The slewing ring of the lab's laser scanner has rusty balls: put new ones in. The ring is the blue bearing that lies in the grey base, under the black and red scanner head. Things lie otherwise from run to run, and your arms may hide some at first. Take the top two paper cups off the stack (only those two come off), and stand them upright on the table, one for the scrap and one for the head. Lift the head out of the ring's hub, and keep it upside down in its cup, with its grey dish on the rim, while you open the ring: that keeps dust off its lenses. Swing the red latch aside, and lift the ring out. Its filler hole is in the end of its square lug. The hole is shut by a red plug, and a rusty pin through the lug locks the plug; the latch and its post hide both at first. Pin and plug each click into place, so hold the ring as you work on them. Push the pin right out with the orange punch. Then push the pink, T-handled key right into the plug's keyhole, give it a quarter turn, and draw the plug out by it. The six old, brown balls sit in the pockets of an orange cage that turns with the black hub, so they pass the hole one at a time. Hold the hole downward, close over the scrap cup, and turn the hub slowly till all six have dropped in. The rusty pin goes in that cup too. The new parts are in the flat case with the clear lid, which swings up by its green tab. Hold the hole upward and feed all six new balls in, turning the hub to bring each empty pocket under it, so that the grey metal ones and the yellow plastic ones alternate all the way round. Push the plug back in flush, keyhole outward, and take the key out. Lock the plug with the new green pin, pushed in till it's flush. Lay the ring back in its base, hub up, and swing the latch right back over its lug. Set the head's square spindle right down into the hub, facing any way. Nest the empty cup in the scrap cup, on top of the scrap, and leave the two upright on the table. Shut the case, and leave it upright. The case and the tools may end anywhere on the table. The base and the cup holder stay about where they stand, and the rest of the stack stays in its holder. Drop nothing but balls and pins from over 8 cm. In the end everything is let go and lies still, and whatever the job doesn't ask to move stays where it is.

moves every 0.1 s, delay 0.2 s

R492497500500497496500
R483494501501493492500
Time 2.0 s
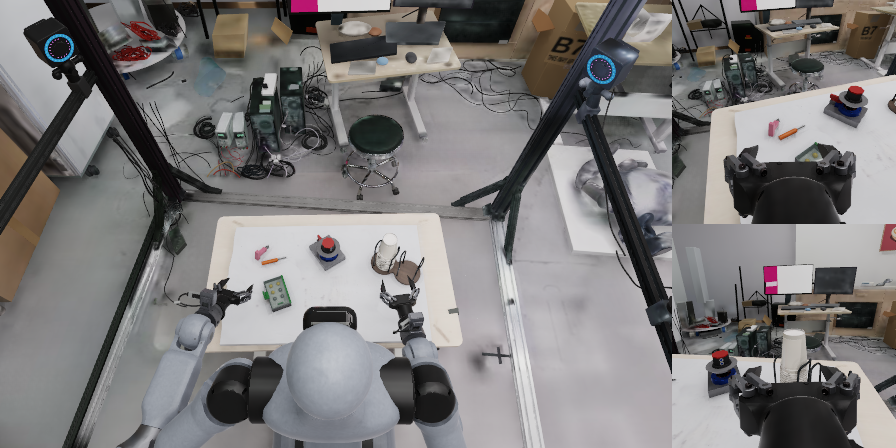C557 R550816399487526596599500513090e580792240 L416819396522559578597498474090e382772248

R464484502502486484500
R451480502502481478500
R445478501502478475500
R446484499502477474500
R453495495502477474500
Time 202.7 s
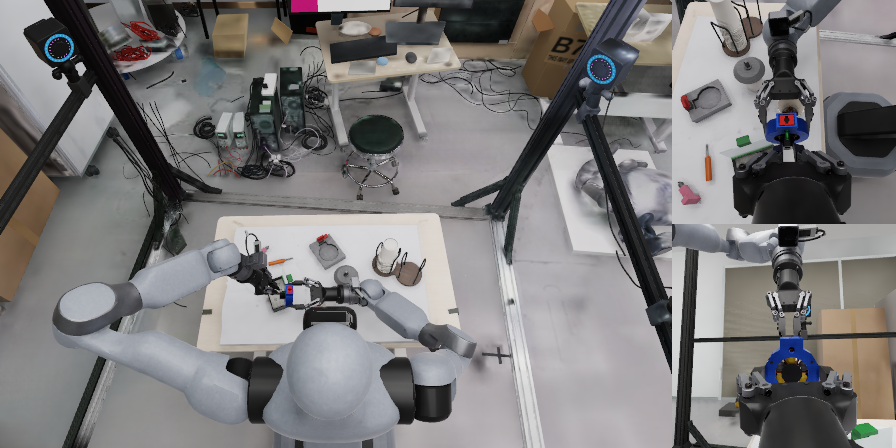C557 R455814380403480490490501599076e588799328 L452808380540592504510500400015e369694317

L502500500500500500492
L504500500
L506501501e508490508
L507501500e510489510
L505501499
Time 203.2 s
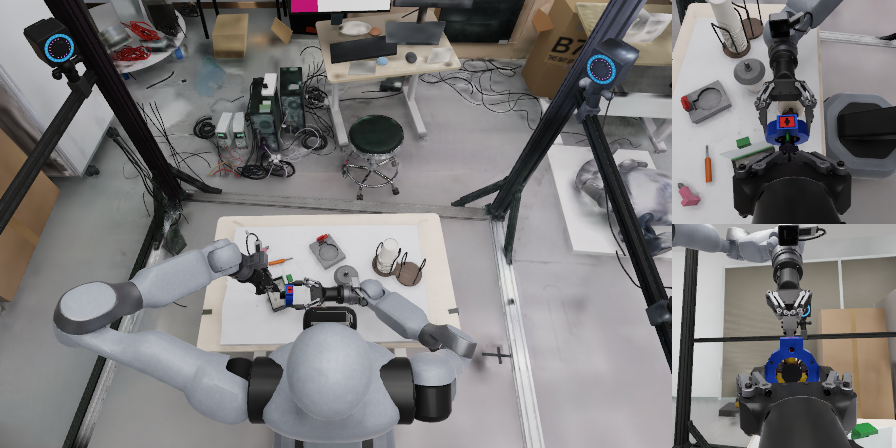C557 R455814380403480490490501599076e588799328 L453808381541591504510500401000e370694319

L507500499
L508501499
L510500498
R498499499 L509500498
L507501498e509491508
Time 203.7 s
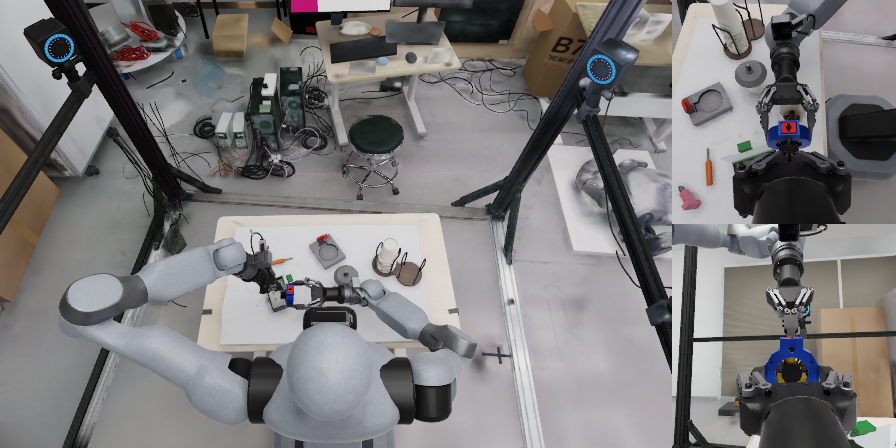C557 R455814380403480490490501600076e588799327 L456808381540591504510500401000e373691322

L506501497e509491507
R499499499 L506499497
R498498499 L505499497
R498498499 L505499497
R498498499 L505499497499500499514
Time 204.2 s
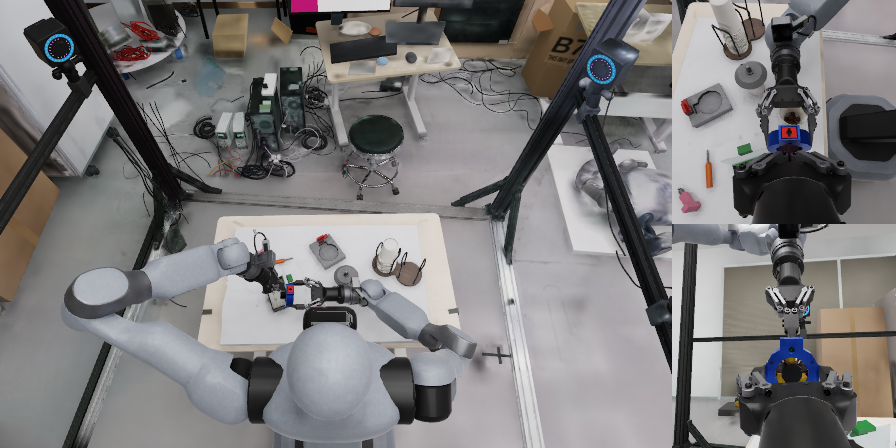C557 R456815380402480491490501600076e588799328 L457809382539592505511500401000e375688324

R498498499 L505498497499500499512
R498498499 L502498496500501499511
R498497497 L499498497500501499505
R498497497 L493498498e498497493
R498499498 L487498499e496498489
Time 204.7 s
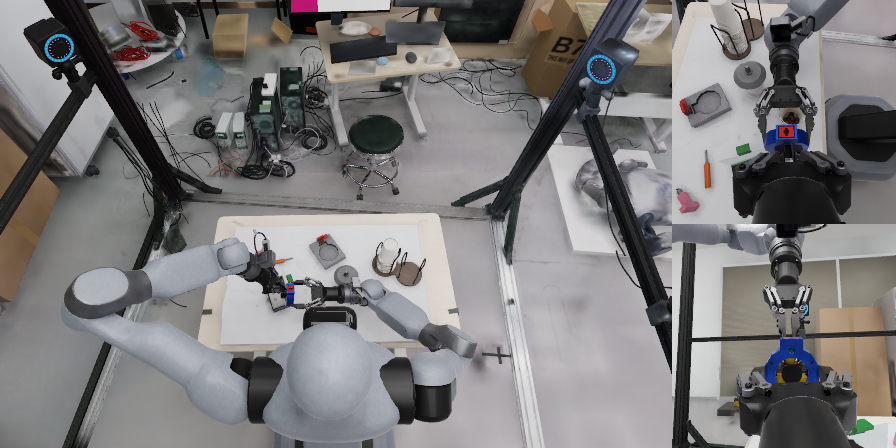C557 R456815380402480491491501600076e588799328 L457808381540592504510500401012e375688323

R499500499 L486498500
R501502500 L490499500
R502502501 L495499500
R502502501 L497500500
R502502501
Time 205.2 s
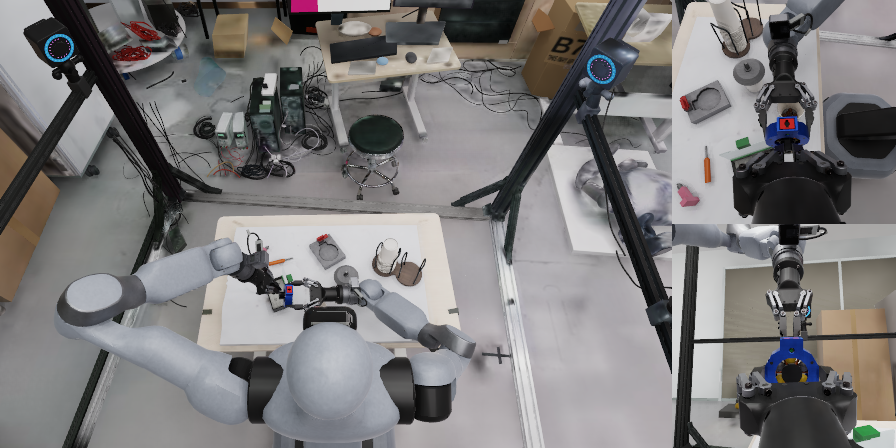C557 R455814380403479490490501599076e588799328 L452808380540592503510499401012e373688320

R502502501
R502503501
R502502501
R501502501
R501502501
R501502501
R501502501
R501502501
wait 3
L500500500500500500532
L500500500500500500532
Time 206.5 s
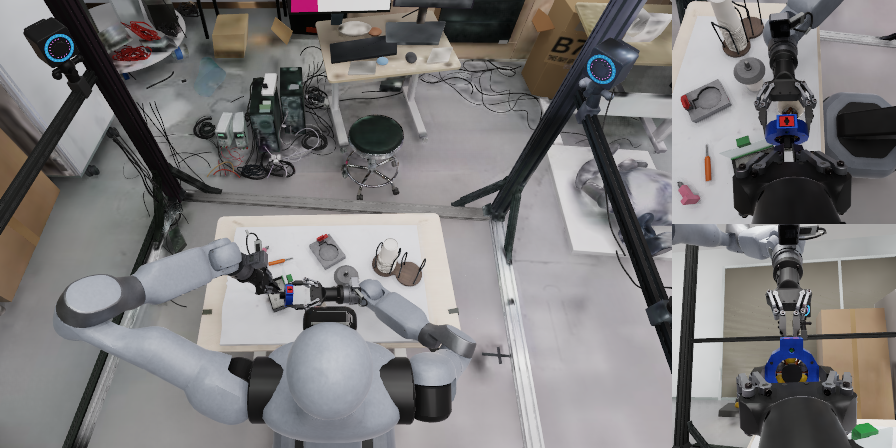C557 R455814380403480490490501599076e588799328 L452808380540592504510500401012e373688319

L495495506505500502523
L490491512510499504506
L480481523520498507500
L471474531528497510500
L471469535531499510500
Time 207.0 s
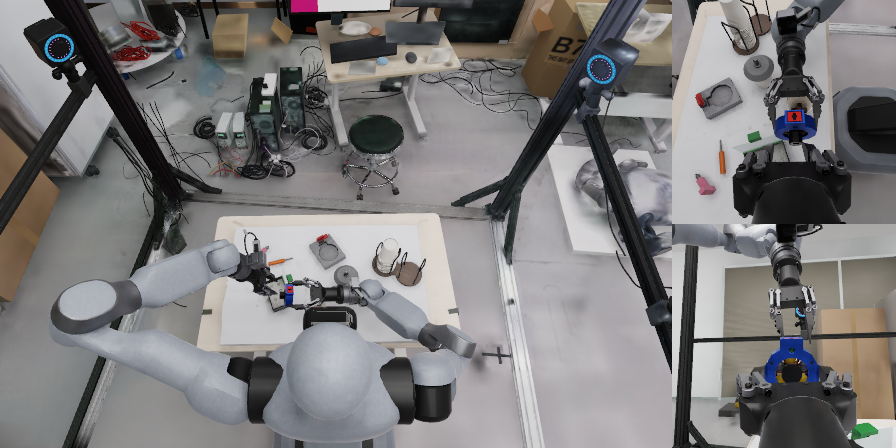C557 R455814380403480490490501599076e588799328 L448805385535593515511512401044e372688314

L472469536530502510500
L475470541526506511500e501492482
L478471544522510513500e507485496
L481471550519516515500
L484472553517519515500
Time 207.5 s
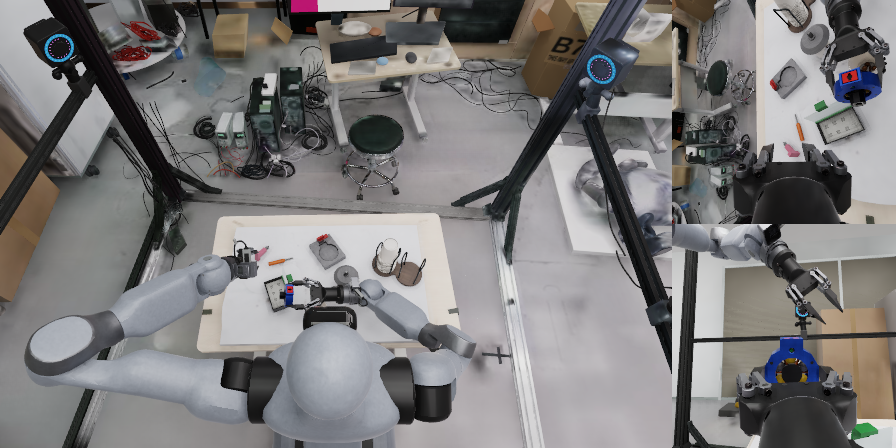C557 R455814380403480490490501599076e588799328 L432788407518577561495563422044e367689299

L491473550519519513500
L499475544521518511500e497509509
L511479530524518507500e488524504
L520479523527518502500
L527487510526520501500
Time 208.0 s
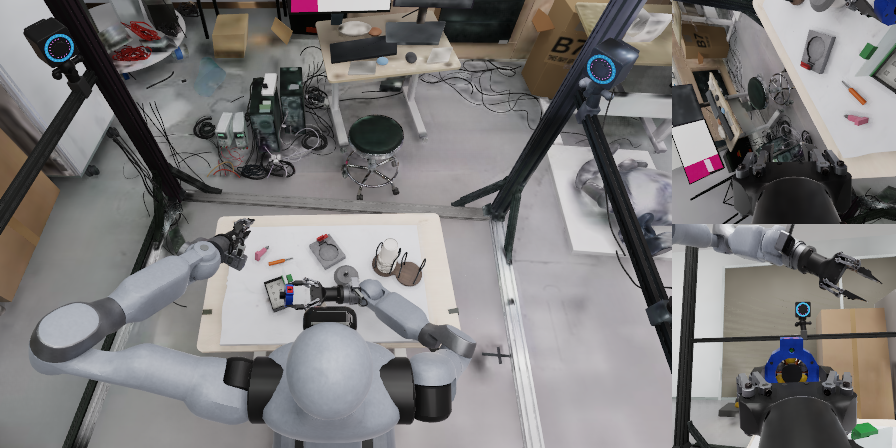C557 R455814380403480490490501599076e588799328 L430773431528554579456580460044e369688303

L528492505524521502500
L530499493519524505500e494522511
L531502486516527507500e497515513
L529505478513529508500
L526510473510530510500
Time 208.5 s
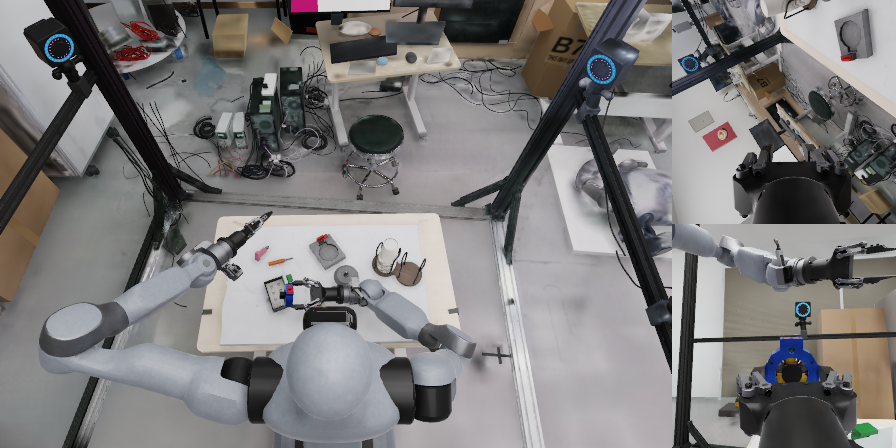C557 R455814380403480490490501599076e588799328 L448768430561524576446582517044e365698308

L518516462505530511500
L512520454502530511500e505495509
L504523453500527511500e504498508
L501523457499524509500
L499524464498521508500
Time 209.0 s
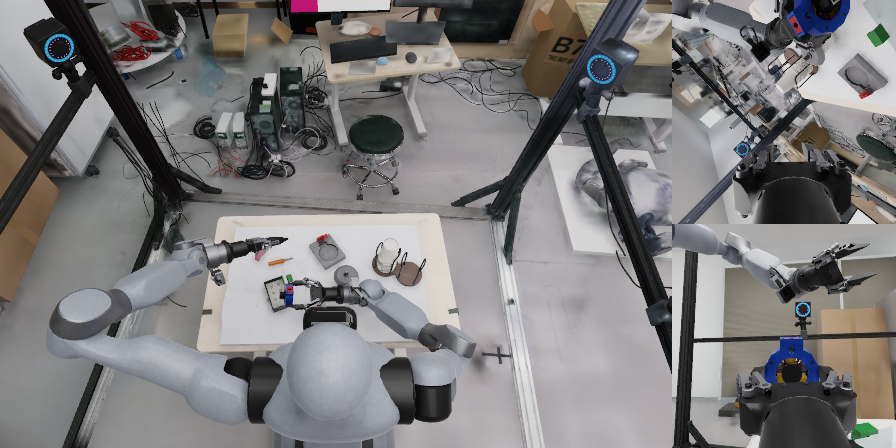C557 R455814380403480490490501599076e588799328 L458776408587533536452569553044e368696315

L497526470498518507500
L494526479498513505500
L492526485498510503500
L491526488498509502500
L491526489498509502500
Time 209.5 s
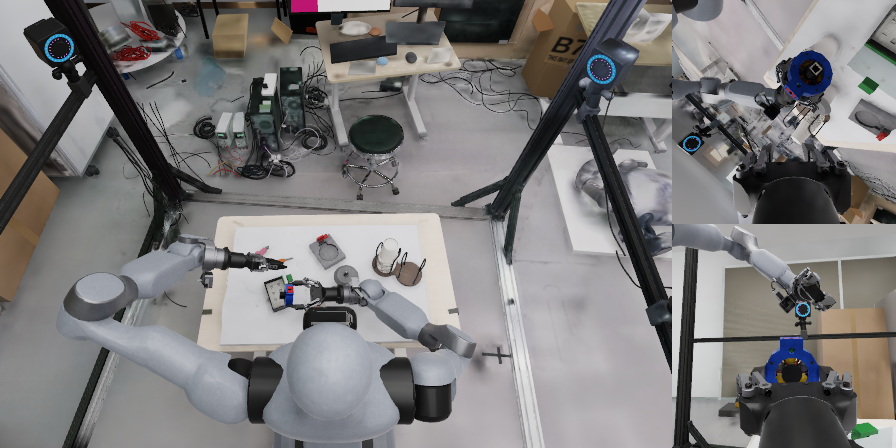C557 R455814380403480490490501599076e588799328 L457789393590543507463567564044e371695324

L491527490498508502500
L491527490497508502500e505514519
L491527489497509502500e505515518
L492526489498509502500
L492526489498508502500
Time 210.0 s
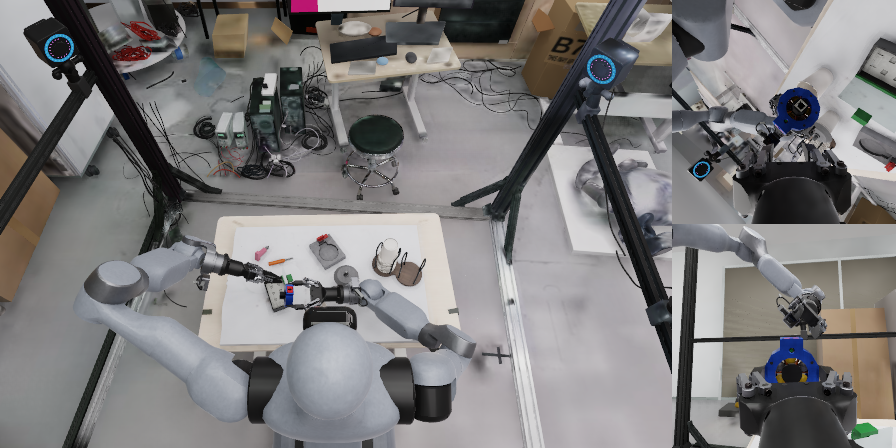C557 R455814380403480490490501599076e588799328 L453802386589546491471569566044e375700334

L492526489498508502500
L497522491498507501500
L502518493499505501500
L508513494
L512509496
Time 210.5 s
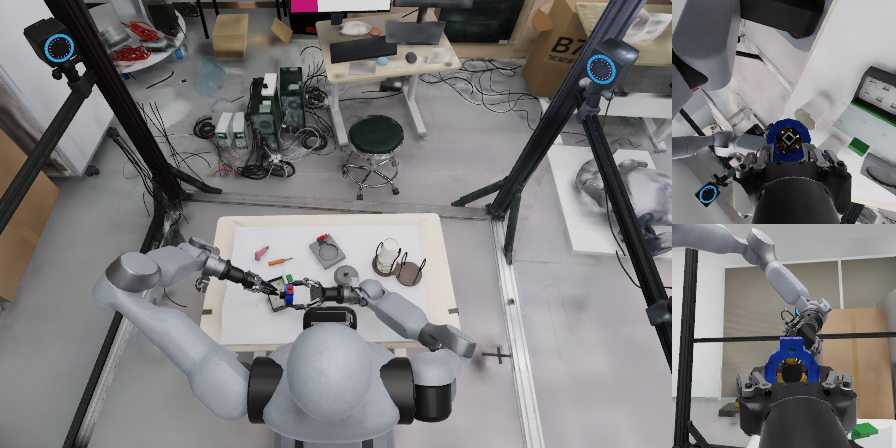C557 R455814380403480490490501599076e588799328 L450813381585547479477571567044e378706342

L511505496e498506500
L509502497e497506499
L505501498500500499460
L503500498500501499460
L501500499499500500468
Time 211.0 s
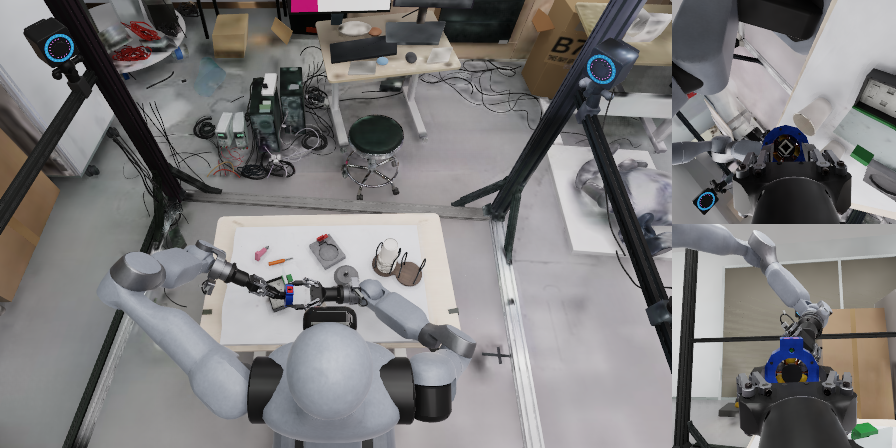C557 R455814380403480490490501599076e588799328 L454816380585548478477570567033e378708343

L500500500500500500477
L500500500500500500477
L500500500500500500477
R500499500500500500514
R500499500500500500514
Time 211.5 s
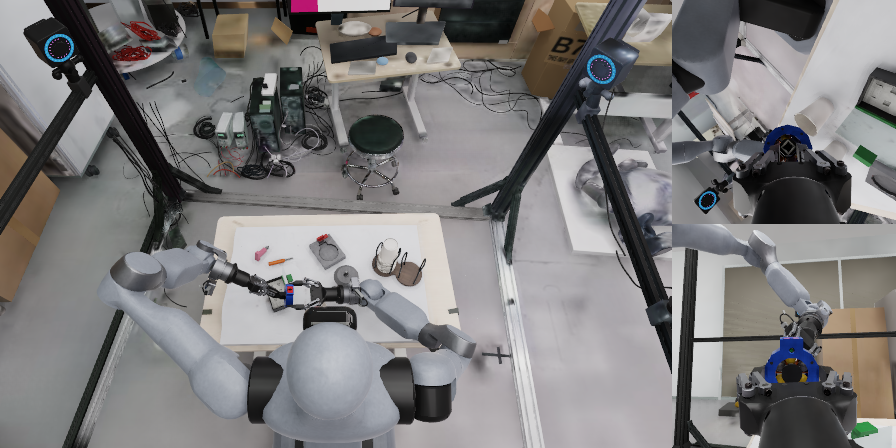C557 R455815380403480490490501600076e588799328 L454816379585547478478571567024e378709343

R500499500500500500513
R501502500500500500505 L501499501
R501502500
R500502500
R500503500 L502499501
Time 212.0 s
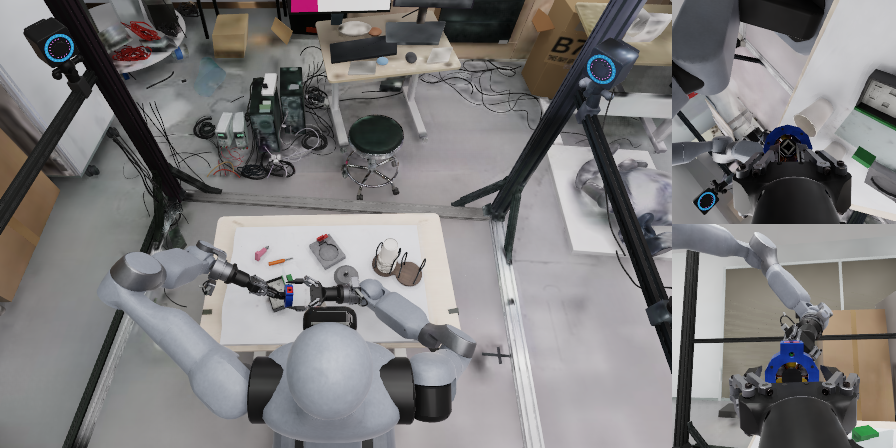C557 R455814380403479490490500599089e588799328 L454816379585548478477571567024e378709343

R500503500 L502498501
R500503500
R500502500
R500502500
R500502500
R500502500
R500502500
R500502500
R500502500
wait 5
R509502501 L491499500
R517504502 L483497501500498500490
R531504509498505493500 L490502522500486501490
R538501513495510488500 L503506538498475501490
